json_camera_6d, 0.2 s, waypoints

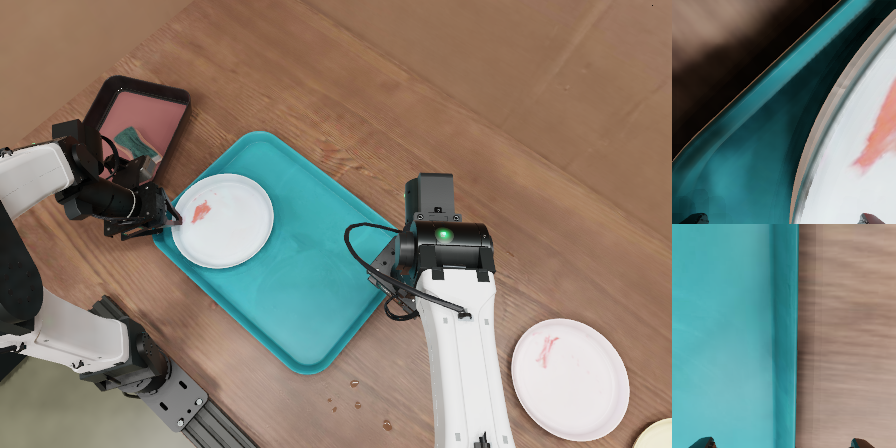R 90 93 653, -11 29 95, 76 64 -10, 38. L -300 0 778, 37 28 89, 91 -31 -28, 42. Camera 761, 0 -36 -93
{"right": {"position": [0.090, 0.093, 0.653], "rotation": [0.643, -0.709, 0.289, 0.757, 0.645, -0.104], "gripper": 0.038}, "left": {"position": [-0.300, 0.000, 0.778], "rotation": [-0.194, -0.909, 0.368, 0.910, -0.307, -0.279], "gripper": 0.042}}

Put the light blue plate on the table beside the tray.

{"right": {"position": [0.089, 0.093, 0.653], "rotation": [0.647, -0.705, 0.291, 0.753, 0.650, -0.102], "gripper": 0.038}, "left": {"position": [-0.300, 0.000, 0.779], "rotation": [-0.194, -0.911, 0.365, 0.907, -0.308, -0.287], "gripper": 0.000}}
